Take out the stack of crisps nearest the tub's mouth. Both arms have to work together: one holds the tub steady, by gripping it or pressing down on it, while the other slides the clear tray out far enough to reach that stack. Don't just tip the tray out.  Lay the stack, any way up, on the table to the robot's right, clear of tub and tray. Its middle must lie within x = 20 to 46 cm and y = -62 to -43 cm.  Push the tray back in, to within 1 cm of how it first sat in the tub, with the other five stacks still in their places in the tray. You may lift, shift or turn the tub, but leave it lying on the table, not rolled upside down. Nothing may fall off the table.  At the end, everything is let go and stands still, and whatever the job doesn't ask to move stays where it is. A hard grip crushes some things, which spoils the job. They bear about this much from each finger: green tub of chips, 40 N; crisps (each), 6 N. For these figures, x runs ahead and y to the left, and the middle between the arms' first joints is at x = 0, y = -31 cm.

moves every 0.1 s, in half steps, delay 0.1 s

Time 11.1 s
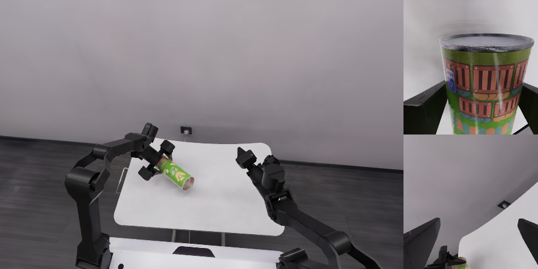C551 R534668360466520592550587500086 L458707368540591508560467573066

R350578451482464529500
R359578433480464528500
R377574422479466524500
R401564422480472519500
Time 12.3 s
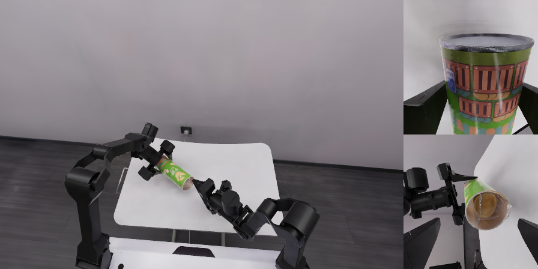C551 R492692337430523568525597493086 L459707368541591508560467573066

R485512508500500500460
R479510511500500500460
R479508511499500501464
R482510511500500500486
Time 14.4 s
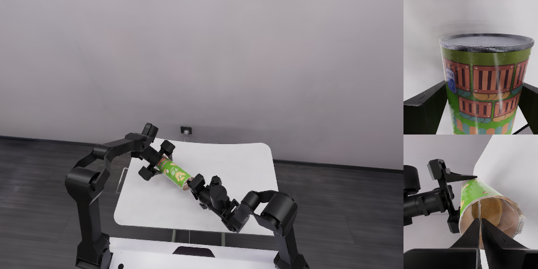C551 R484696342430523568525597492001 L459707368541591507560467573066

R522496479
R522496479
R513500485
R513498485
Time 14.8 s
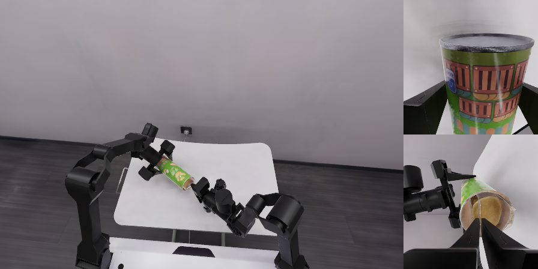C551 R488695339430523568525597493001 L459707368541591507560467573066

R518496483
R522496479
R522494479
R516496485
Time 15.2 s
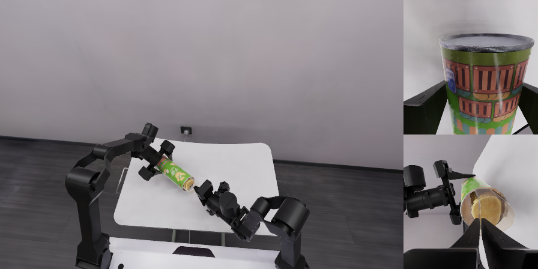C551 R492694335430523568525597493001 L459707368541591507560467573066

R516498485
R519496482
R524498479
R524498479
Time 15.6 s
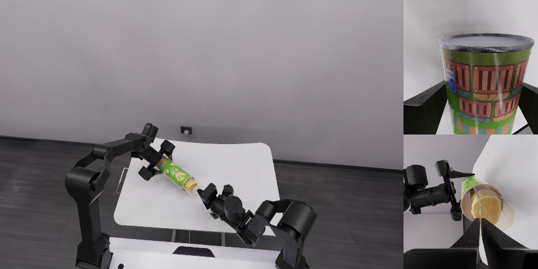C551 R495693332430523568525597493001 L459707368541591507560467573066

R514498488
R510500492
R510498492
R508502491500500500514
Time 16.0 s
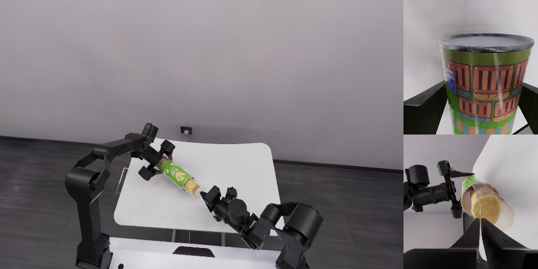C551 R497692330430523567525597493001 L459707368541591507560467573066

R504500496500500500514
R511498491500500500512
R518494483
R523496478
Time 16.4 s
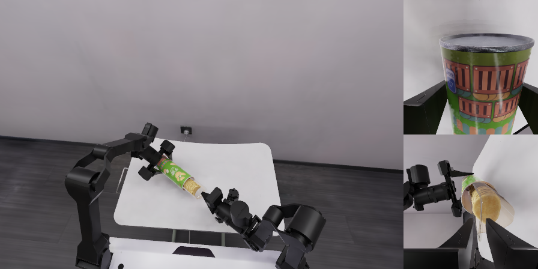C551 R500692328430523567525597493014 L458707369540591508560467573066

R514496488
R503502497490502491509 L500510500504500504500
R496506504478502480509 L500518500507500507500
R495510506472502475500 L497528500508500510500
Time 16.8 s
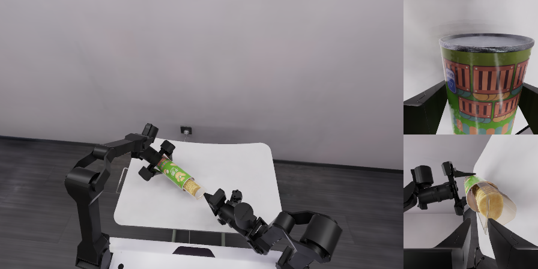C551 R501691326431527567528595490021 L459708368539592509561467572066

R495510506472504475500 L499528501509500511500
R490506508473504476500 L497530500509500511500
R492512506472502475500 L499530499509500511500
R491512510473502476500 L499524499508498510500
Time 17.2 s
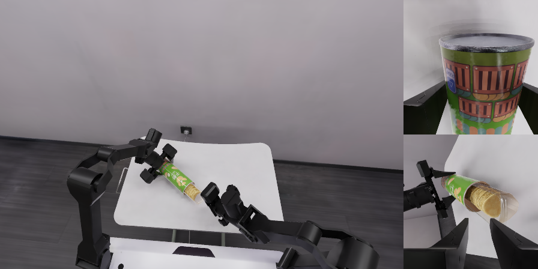C551 R500694327440553560545584470023 L458713368533593515564466569066

R489514509473502476500 L497518500506498508500
R488516511475504474500 L499510501
R486516512473504476500 L499504499
R485518514473504476500
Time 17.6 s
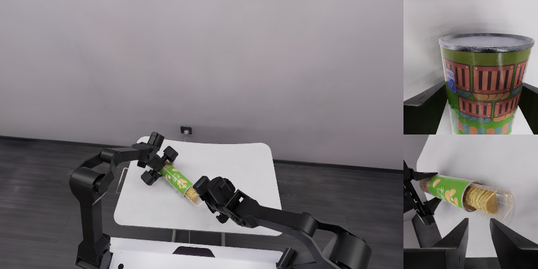C551 R498698329452572550557569455023 L458716369528594519565467569066

R487518515473504476500
R492512509482502484500
R493512507487500488500
R489514509485500487500
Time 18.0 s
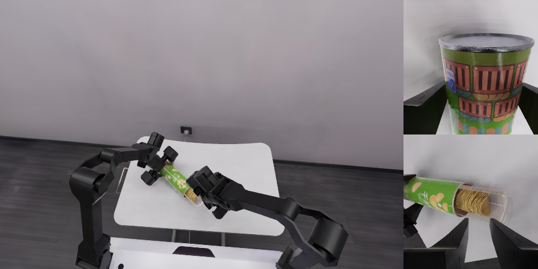C551 R496701331464585538565552444023 L458716368528594519565467569066

R488512511484502485500
R492508506488502489500
R495510506491502492500
R493510507491502492500
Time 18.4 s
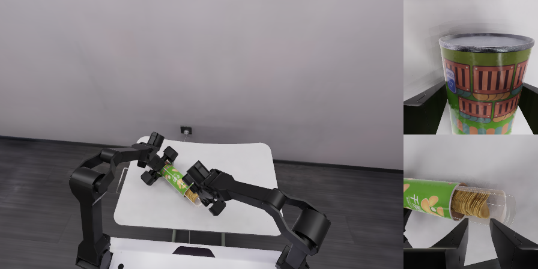C551 R495703332472591530568541440023 L458716368528594519565467569066

R492510506490500491500
R492510506491500492500
R493508505491502492500
R493506505493502493500
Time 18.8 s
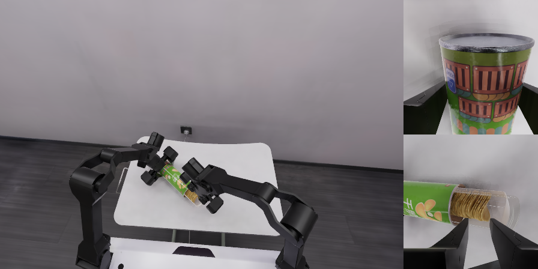C551 R493705333477594524570533437023 L458716368528594519565467569066

R497504503496500496500
R497504503496500496500
R496504504496500496500
R495506503494500495500
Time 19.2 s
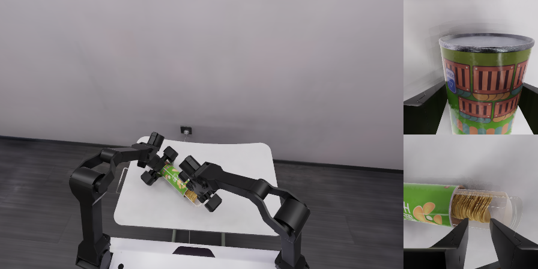C551 R493706334482596521571528435023 L458716368528594519565467569066

R495506503494500495500
R496506504494502495500
R496506504494502495500
R495506503494500495500
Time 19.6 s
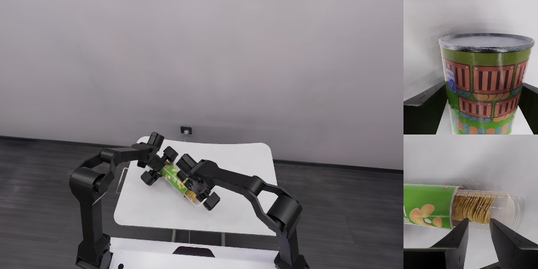C551 R492708335485597517572522434023 L458716368528594519565467569066

R495506503496500496500
R496506504496500496500
R496506504496502496500
R496502502
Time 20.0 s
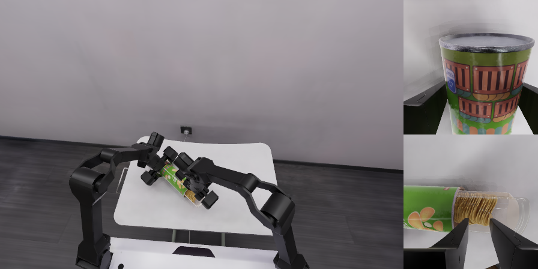C551 R491709336489598514572518433023 L458716368528594519565467569066

hold
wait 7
R500502503 L500502500
R500506500 L500504500
R500508500 L500504500
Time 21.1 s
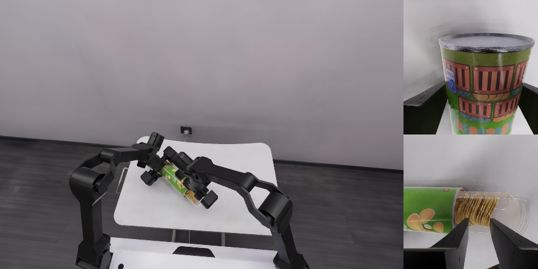C551 R491709336489598513572517433023 L458716368528594519565467569066

R500508500 L500504500
R501508499 L500506500
R501506499 L499508499
R500506500 L500508500
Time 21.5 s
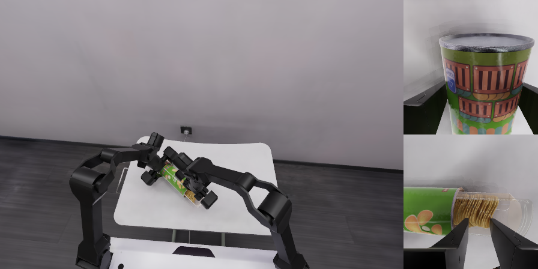C551 R491711336489598513572517433023 L458716369529594519565466569066

R500500500 L500500500
R500500500 L500500500
hold
hold
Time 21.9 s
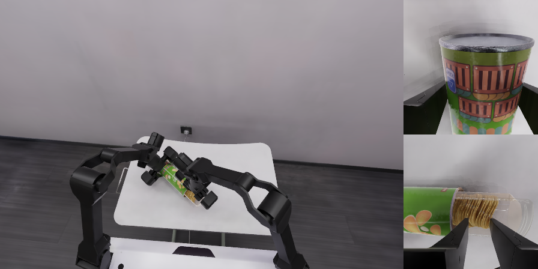C551 R491711336489598513572517433023 L458716369529594519565466569066

hold
R500504500
R500508500500498500500
R499508501
R500508500500496500500
R500508500
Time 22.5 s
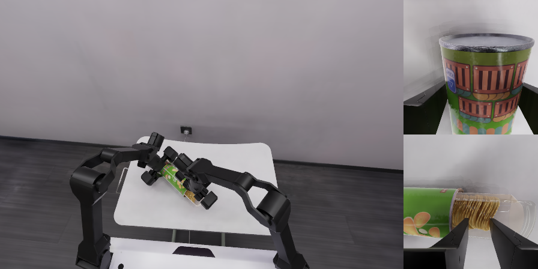C551 R491712336489598513572517433023 L458716369529594519565466569066

R500506500
hold
R499502501
R500504500
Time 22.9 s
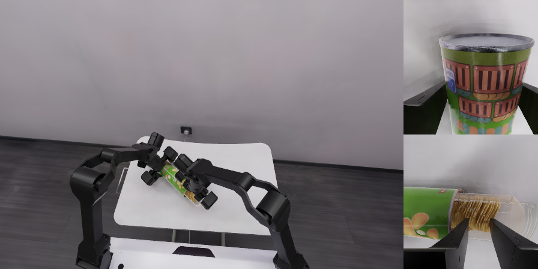C551 R491713336488598513573518434023 L458716369529594519565466569066

R501504501
R500504500
R499504499
hold
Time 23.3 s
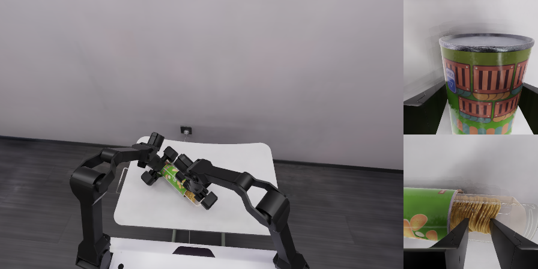C551 R491714336488598513573518434023 L458716369529594519565466569066

R501504501
R500504500
R499504499
R500500500
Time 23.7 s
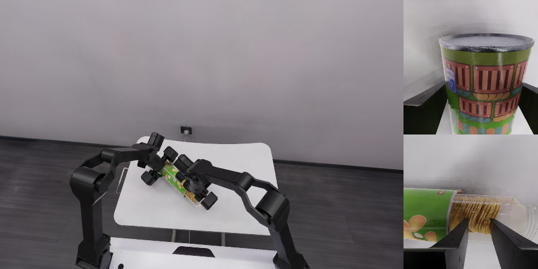C551 R491714336488598513573518434023 L458716369529594519565466569066

R500500500
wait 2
R500502497
R500504494497498497500
R503504494497498495500
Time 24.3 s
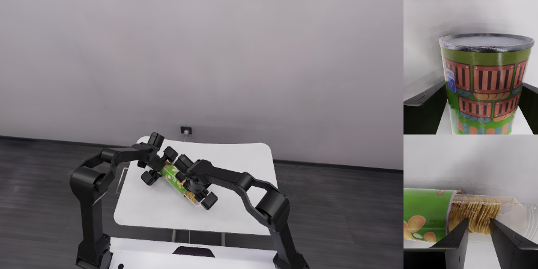C551 R491714336488598513573518434023 L458716369529594519565466569066

R507502495
R504500496499500499500
R507502493496500496500
R508502494496500496500
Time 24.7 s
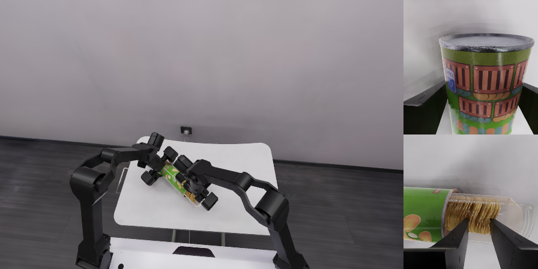C551 R492714335490599512574515434023 L458716369529594519565466569066

R505502494496500496500
R507504493491500489500
R508504494485500481500
R504504496488500486500
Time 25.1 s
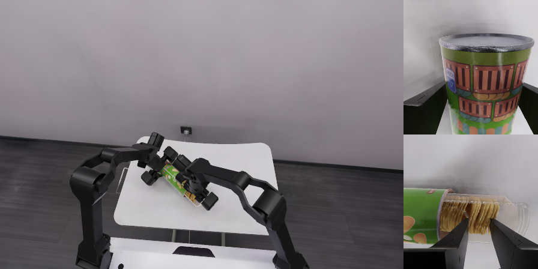C551 R493715334495600507574508433023 L458716369529594519565466569066

R503498497486500485500
R501494499482500481500
R503496497488500486507
R505500494497500495507
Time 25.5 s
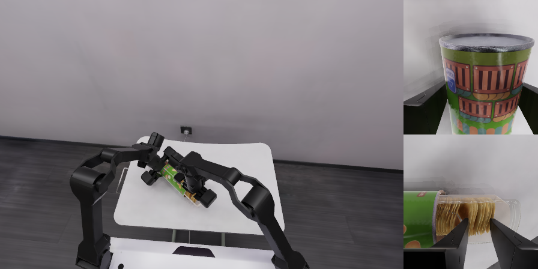C551 R495714332510599494574489434026 L458716369529594519565466569066

hold
hold
hold
hold
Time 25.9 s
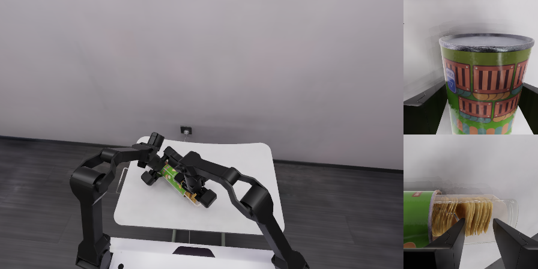C551 R494715332508600495574491434030 L458716369529594519565466569066

hold
R500502500506500508500
R500506500514500518500
R497508503515500516500
R496506502515500516500
R497506503517500518500
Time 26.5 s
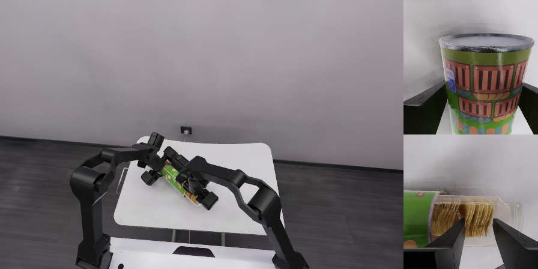C551 R495716332499600504574504433030 L458716369529594519565466569066

R497508500514500518500
R499508501512500514500
R497506500511500512500
R499504501506500508494
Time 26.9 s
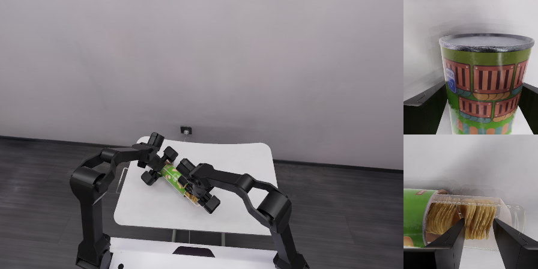C551 R494717333489599513573517434030 L458716369529594519565466569066

R500500500503500503494
hold
hold
hold
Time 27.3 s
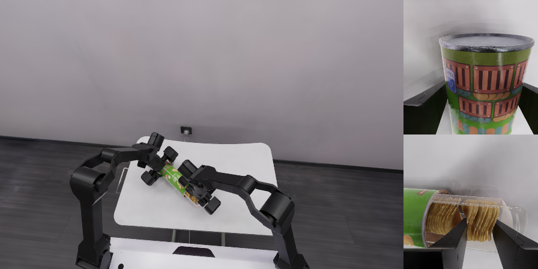C551 R494717333487598515573520435025 L458716369529594519564466569066

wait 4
R499496501
R499490499
R499474501
R499462501
R500456500
R499458499
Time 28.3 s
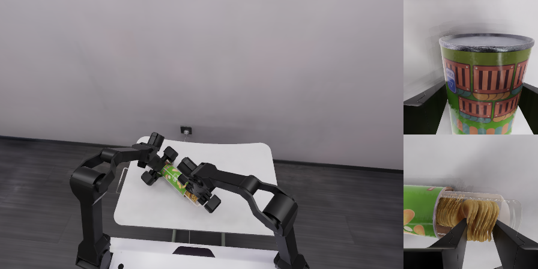C551 R494711333487598515573520435025 L458716369529594519564466569066

R499458501
R499458501
R499474501
R500490500
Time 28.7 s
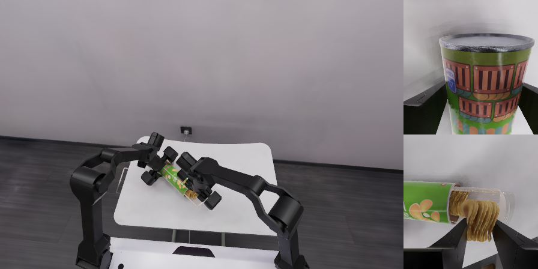C551 R493703333486598515573520435025 L458716369529594519564466569066

hold
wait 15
R510504509499504499500
R546514536496516496500
R591526560493530493500
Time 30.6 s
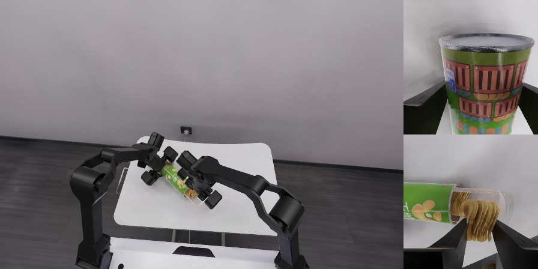C551 R495704335487598515572519433025 L458716369529594519564466569066

R634534575490544491500
R658540572485550489500
R667540559484550491500
R656536538484546494500
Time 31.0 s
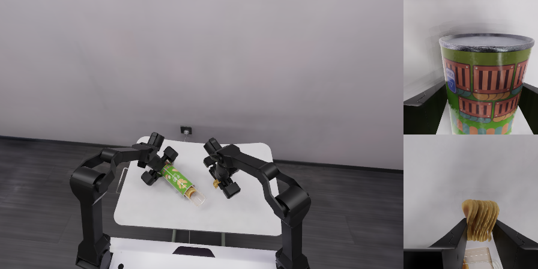C551 R522710349497600509549509413025 L458716369529594519564466569066

R626530522488538495500
R577518510491524498500
R530506503497510500500
R506500500
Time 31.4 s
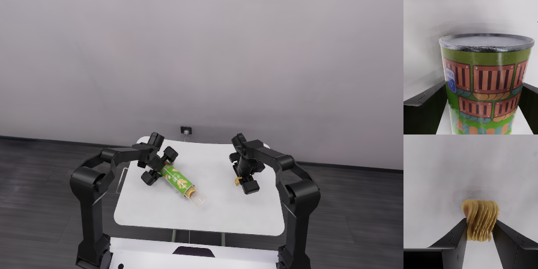C551 R543715353502600502529502404025 L458716369529594519564466569066

hold
hold
hold
R500512500
R497518500
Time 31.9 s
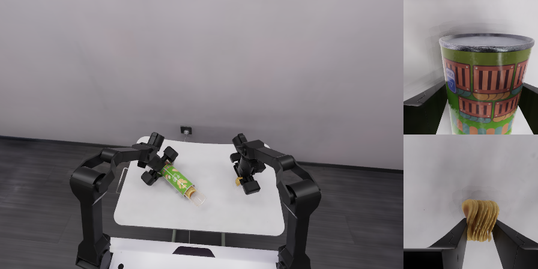C551 R544715353501600502528502404025 L458716369529594519564466569066

R497516500
R499512499
R500512500
R501510499499500499517
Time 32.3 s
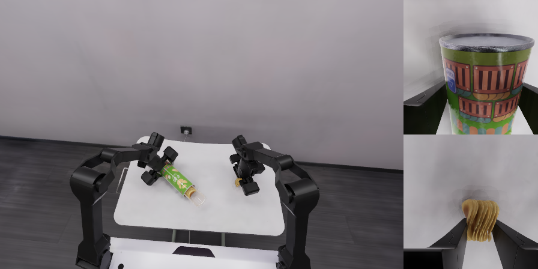C551 R544718353501600502528502404025 L458716369529594519564466569066

R501506499499500499517
R500500500500500500508
R499498501
R500484500
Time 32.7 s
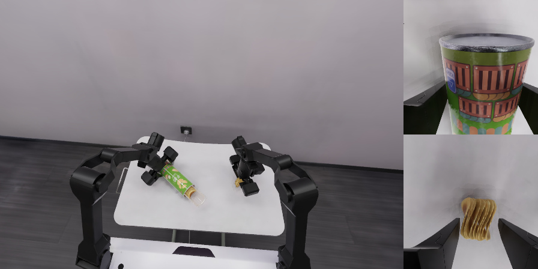C551 R544719352501600502528501404042 L458716369529594519564466569066

R500472500
R500460503
R499456501
R499472501
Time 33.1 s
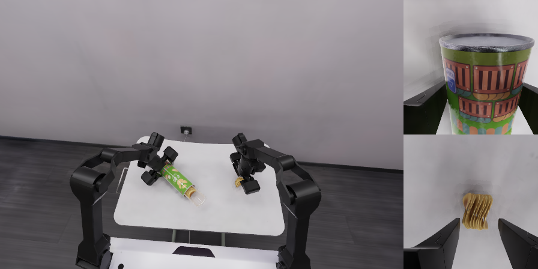C551 R543712353501600502528502404042 L458716369529594519564466569066

R500490500
hold
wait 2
R490504493501496501500
R461508481507486504500
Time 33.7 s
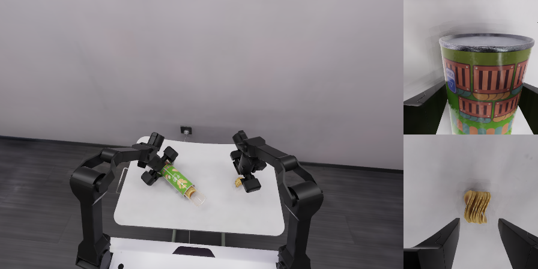C551 R543711352501600502529502404042 L458716369529594519564466569066

R427514461514474505500
R400516440522464509500
R393520415525458511500
R397516402526454516500
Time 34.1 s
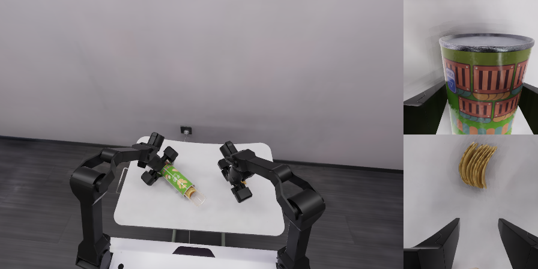C551 R525714341493599515549517414042 L458716369529594519564466569066

R411516396522456517500
R428514400518460516500
R452510416515468513500
R473506446509480508500
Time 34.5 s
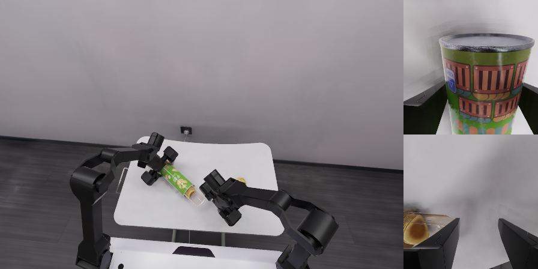C551 R510716322477594524568533435042 L458716369529594519564466569066

R492502479504492504500
hold
hold
hold
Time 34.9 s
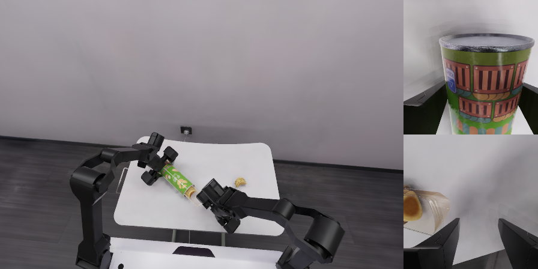C551 R509716319474593525569536437042 L458716369529594519564466569066

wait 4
R490504508
R484510515
R481510515
R480504517
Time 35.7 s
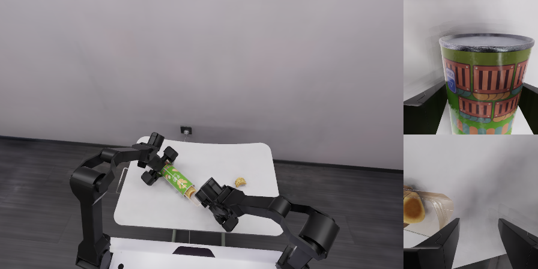C551 R507717321474593525569536438042 L458716369529594519564466569066

R478502518
R477500520
R485500514
R485502514
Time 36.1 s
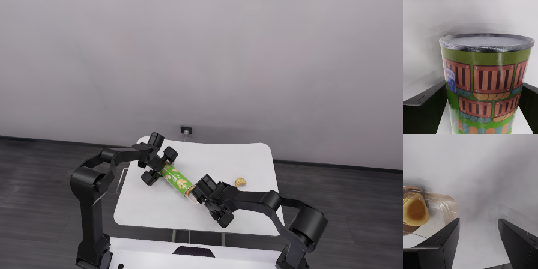C551 R503718325474593525569536438042 L458716369529594519564466569066

R481502515
R477500520
R482498514
R482500514
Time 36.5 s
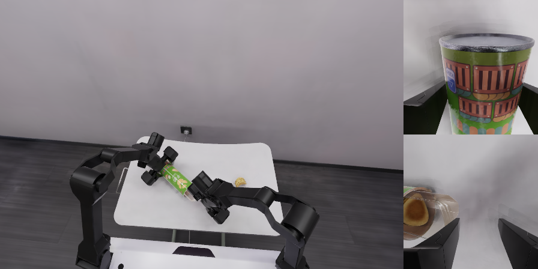C551 R499718328474593525569536438042 L458716369529594519564466569066

R481502515
R480502519
R485500514
R484500515
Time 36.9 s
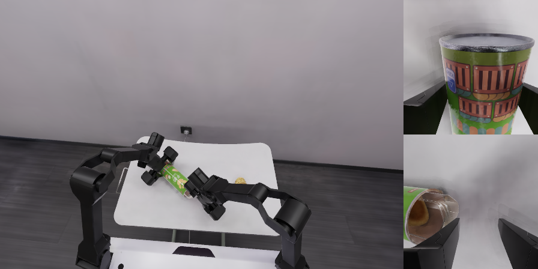C551 R496718331474593525569536438042 L458716369529594519564466569066

R480502517
R477500520
R484500512
R488500508
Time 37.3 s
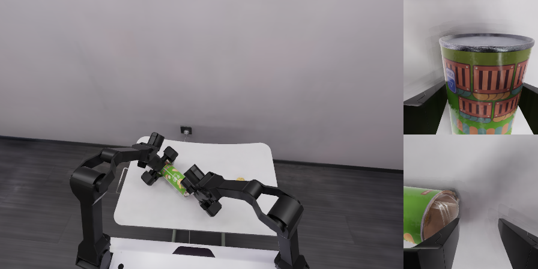C551 R492719334474593525570536438042 L458716369529594519564466569066

R488502508
R489500509
R493502505 L500498500
R500500500 L499496501500500500521
